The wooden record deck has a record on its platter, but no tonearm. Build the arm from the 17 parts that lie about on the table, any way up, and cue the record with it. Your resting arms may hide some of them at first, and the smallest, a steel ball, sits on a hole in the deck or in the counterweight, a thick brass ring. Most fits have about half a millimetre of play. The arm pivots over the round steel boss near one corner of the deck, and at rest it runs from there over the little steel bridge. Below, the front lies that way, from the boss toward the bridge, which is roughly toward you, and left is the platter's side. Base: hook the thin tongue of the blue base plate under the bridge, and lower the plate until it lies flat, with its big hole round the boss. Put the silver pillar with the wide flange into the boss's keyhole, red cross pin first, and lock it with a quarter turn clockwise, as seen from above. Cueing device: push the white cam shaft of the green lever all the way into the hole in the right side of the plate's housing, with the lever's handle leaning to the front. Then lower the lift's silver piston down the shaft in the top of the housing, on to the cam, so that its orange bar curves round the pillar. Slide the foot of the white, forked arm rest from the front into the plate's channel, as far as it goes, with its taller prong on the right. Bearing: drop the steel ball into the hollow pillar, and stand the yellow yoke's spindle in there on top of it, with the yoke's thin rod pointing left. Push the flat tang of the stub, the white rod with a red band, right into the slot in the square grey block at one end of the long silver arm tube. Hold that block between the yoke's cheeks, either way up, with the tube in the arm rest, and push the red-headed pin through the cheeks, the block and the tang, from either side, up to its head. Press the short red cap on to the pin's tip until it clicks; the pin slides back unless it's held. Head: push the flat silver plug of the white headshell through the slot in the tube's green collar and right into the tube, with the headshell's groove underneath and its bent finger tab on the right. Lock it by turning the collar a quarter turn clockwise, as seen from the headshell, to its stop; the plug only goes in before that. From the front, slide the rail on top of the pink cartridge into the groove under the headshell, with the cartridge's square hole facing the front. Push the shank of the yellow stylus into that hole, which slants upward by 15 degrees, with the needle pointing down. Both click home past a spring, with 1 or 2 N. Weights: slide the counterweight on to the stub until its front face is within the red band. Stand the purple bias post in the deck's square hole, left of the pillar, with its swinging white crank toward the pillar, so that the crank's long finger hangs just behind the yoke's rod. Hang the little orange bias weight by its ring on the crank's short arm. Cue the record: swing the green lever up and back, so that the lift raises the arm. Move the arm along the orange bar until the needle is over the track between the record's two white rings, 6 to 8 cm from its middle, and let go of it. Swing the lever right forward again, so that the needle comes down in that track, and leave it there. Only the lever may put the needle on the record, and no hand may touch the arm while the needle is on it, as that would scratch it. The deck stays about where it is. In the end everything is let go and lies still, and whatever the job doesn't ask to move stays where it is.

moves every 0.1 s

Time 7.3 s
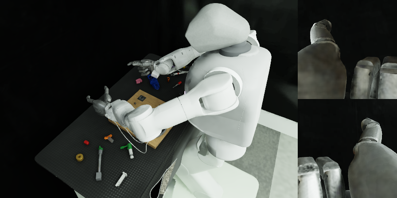C545 R477723542410496457537440429096e600678546 L433723479487515598415550481099e499665381

R513502504504496497500 L509500503494506502500
R527503507508492494500 L518501506488511504500
R544504514513489489500 L526501509482517507500
R555505518516486485500 L534501513476522509500
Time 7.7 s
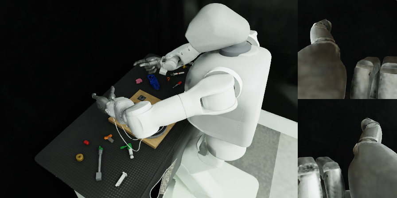C545 R491725545418515444540445427096e610671551 L443724482506537593409540490099e496658382

R562506524517488482500 L538500514474525510500
R565506523518490481500 L540499515473527510500
R566505523517492480500 L541500516472527510500
R565505522516494479500 L541499517472526510500
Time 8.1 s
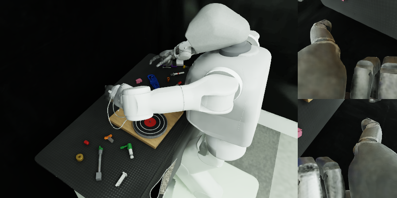C545 R516729552436548440538452421096e628658555 L459725487528570566404527511099e493644387

R560505521515497480500 L541500516472526510500
R555505519513499482500 L541499517472527510500
R541503514509500488500 L543500517472528510500
R528502510506501492500 L543501517472528510500
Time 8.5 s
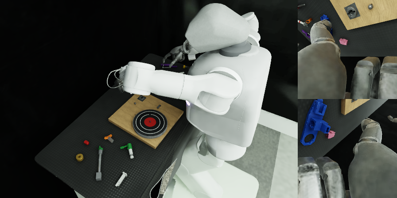C545 R540731559455574450529459413096e645653551 L479726495532594510413525542099e495630408

R514501504503500496500 L543501517472527510500
R503500502 L543501517472527511500
L541502516474526510500e531491560
L538502515477524508500
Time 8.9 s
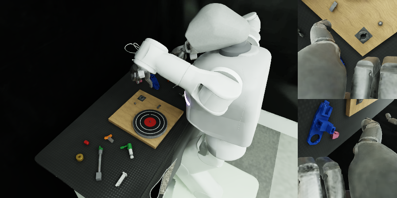C545 R542731559456576451528460413096e647652550 L497726502512592462429535562099e505625431

L528501511483517506500
L520501508488512504500
L509501503494506502500e504509508
L504501501e496508498
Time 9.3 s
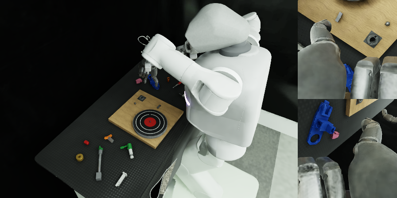C545 R542731560456576451528460413096e647652550 L504727504500585448437540566099e512627441

hold
hold
hold
hold
R490509500505501502460
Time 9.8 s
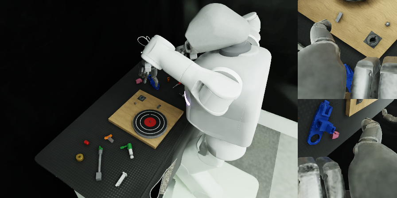C545 R541732560455576453528462412083e645653551 L504727504500585448437540566099e512628441

R481518500510501505460
R470529499513501510472
R460537499516501514486
R460538496515500515500
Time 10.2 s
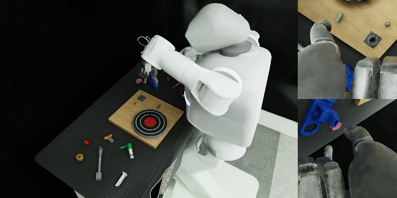C545 R528744561441576471530487405038e630659554 L504727504500585448437540566099e511628441

R462536496513499515500
R472529493507499509500
R481520490501499503500
R491509496
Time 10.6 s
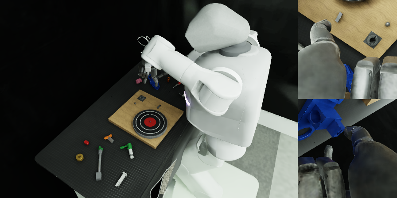C545 R517755560433571477531499405038e616669553 L504727504500585448437540566099e511628441

R498502498
hold
hold
R493507499
R487513497501500499500
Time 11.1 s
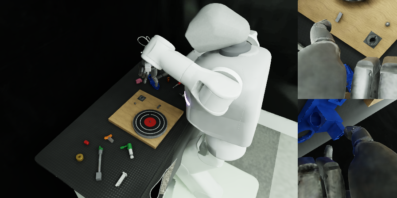C545 R515757559433571478531499405038e614671552 L504727504500585448437540566099e511628441

R488512495
R492509497
R494506497
R495504497
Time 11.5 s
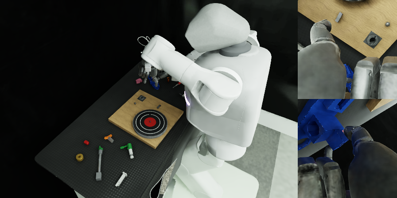C545 R511761558434572478531500405038e609674550 L504727504500585448437540566099e511628441

R498502499e502506498
Re504505498
R502502500
hold
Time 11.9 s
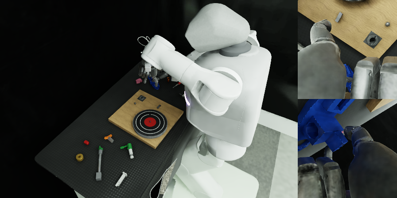C545 R511761558434571478532499405038e610675550 L504727504500585448437540566099e511628441

hold
R500500500500500500462
R500500500500500500462
R500500500500500500480
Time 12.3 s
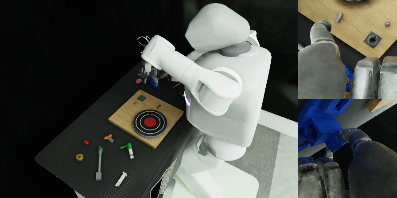C545 R511761558434571478532500405023e610675550 L504727504500585448437540566099e511628441

R500500500500500500480
R500500500500500500480
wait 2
R500495500
R500491500
R500485501
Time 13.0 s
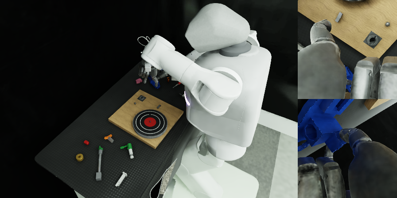C545 R511759558434571478532499405023e611674550 L504727504500585448437540566099e511628441

R500481501
R499481502
R500483501
R500491501e507499501
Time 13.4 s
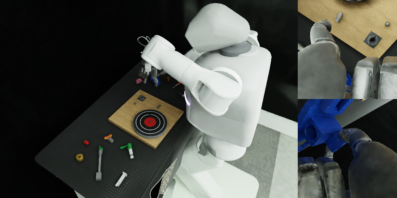C545 R511751558434571478532500405023e614670552 L504727504500585448437540566099e511628441

R500497501e504503499
hold
hold
hold
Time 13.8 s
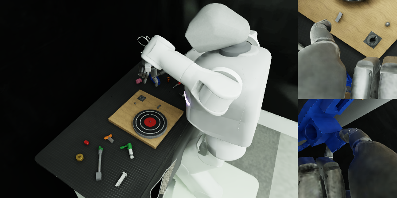C545 R511751558434571478531499405023e615670552 L504727504500585448437540566099e511628440

R497499486500496501490 L508509493505507500460
R495498473501492501490 L516518486511514499460
R492496456501487501490 L525528478517522497460
R490495444502483501490 L533536472522528497464e473513463
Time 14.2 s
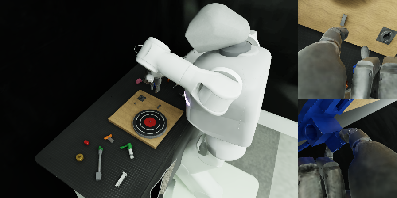C545 R509750543437571469546501411023e613670552 L512736497490594468459525588031e505628432

R488495437502481502490 L534537471522528497483e476522466
R488495434502481502490 L533536471521526496500
R488495434502481503490 L525526478515520497500
R488495436502481503490 L517518484510513498500
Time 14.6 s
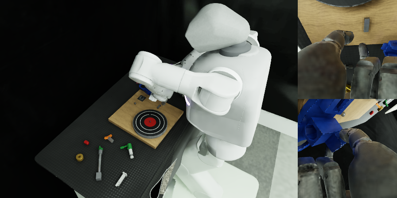C545 R504748515446570454569506428023e606672550 L525749487488599499493500600020e499636423

R491496448502485502490 L509509493505506499500
R493497460502489502490e488508494 L503503497e496508492
R496507480501494501490e494511493 Le496507491
R500517495
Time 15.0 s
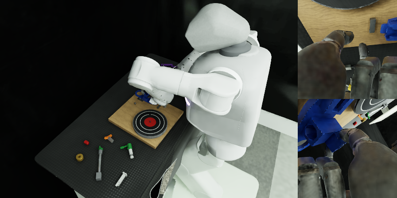C545 R501750502451571449578509438023e600675548 L526751486489599502496498600020e498639420

R501511499
R500502498
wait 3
R501500501
R502500502500499499490
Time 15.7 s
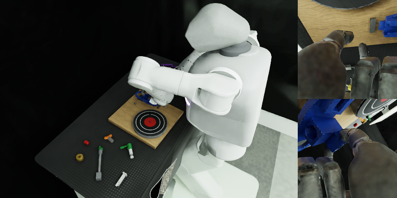C545 R501751502452571448578509439023e600676547 L526751486489599502496498600020e498639420

R502500501
hold
hold
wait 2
R500503500
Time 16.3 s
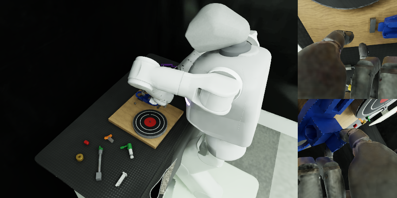C545 R502752502452571448579508439023e600676547 L526751486489599502496498600020e498639420

R500506500
R501505499
R501504498
R502503498
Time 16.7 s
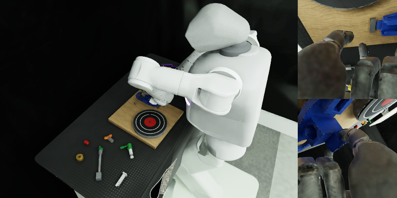C545 R502754502452571448579508439023e600677547 L526751486489599502496498600020e498639420

R502501498
R502501498
R503501498
R503500498
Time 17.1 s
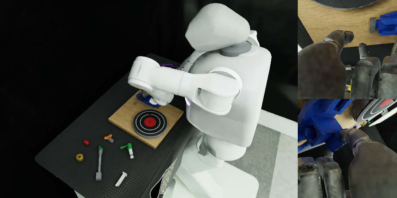C545 R503754501452571448579508439023e600677547 L526751486489599502496498600020e498639420

R503500498
R502501499e506504499
Re505504499
hold
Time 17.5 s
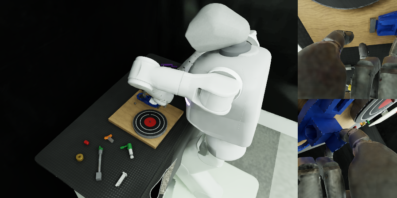C545 R504754501452571448579509439023e601678547 L526751486489599502496498600020e498639420

hold
hold
R500502500498501497490
R499504501496501495490
R499504500497500495490
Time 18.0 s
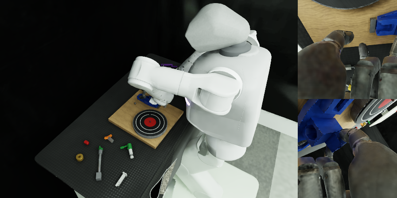C545 R504755501455571446579503438023e601678547 L526751486489599502496498600020e498639420

R500503500498500497490
hold
hold
hold
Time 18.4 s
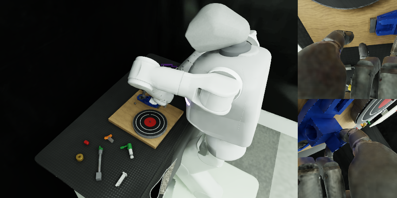C545 R503755501456571445579501438023e601678546 L526751486489599502496498600020e498639420

hold
R500501500500500499519
R500501500500500499519
R500500500500500500514
hold
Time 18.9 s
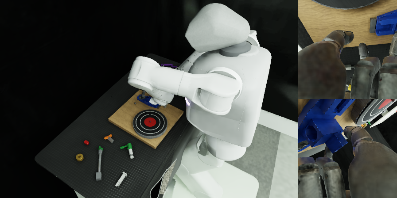C545 R504756501457571445579500438037e601678547 L526751486489599502496498600020e498639420

hold
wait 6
R503495505
R507489509
R515488518502500500500
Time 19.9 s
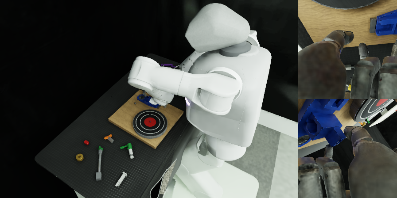C545 R506752503456571445579501438037e605675549 L526751486489599502496498600020e498639420

R522488525505499500500
R533492536509498499500
R542496545512497498500
R546498549512498497500
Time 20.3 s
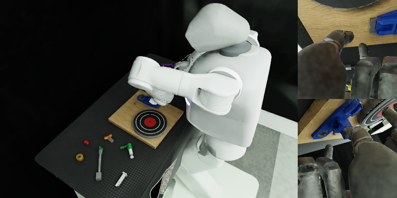C545 R521749519460579454581508442037e619666553 L526751486489599502496498600020e498639420

R546498550512499496500
R547498550511499495500
R547497550510499495500
R547497549509500494500
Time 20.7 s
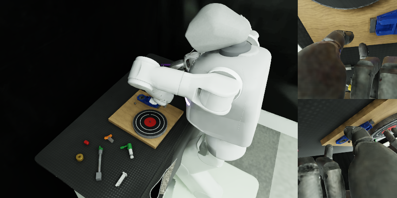C545 R542748540467588467583510446037e637658553 L526751486489599502496498600020e498639420

R547497549508501493500
R547497549507502493500
R547497549505502493500
R547498548504502492500
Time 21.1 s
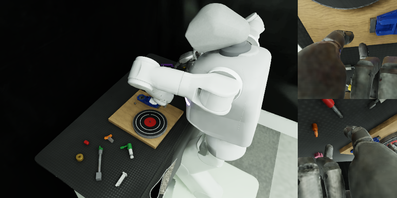C545 R562747560477594475584506445037e651653548 L526751486489599502496498600020e498639420

R547498548503503492500
R547497548501504492500
R547497547500505492500
R543498543499505493500
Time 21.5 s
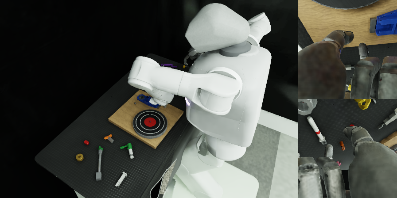C545 R582746581487597478580497441037e658651545 L526751486489599502496498600020e498639420

R539498539499504494500
R528498528499503496500
R519499520498503497500
R509500509
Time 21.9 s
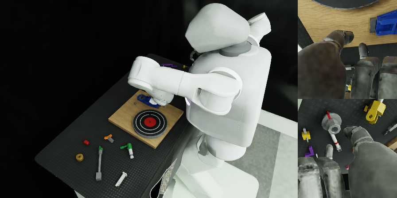C545 R593745592492597476577491437037e658651545 L526751486489599502496498600020e498639420

hold
hold
hold
R495502497506495499500
R491504495511490498500
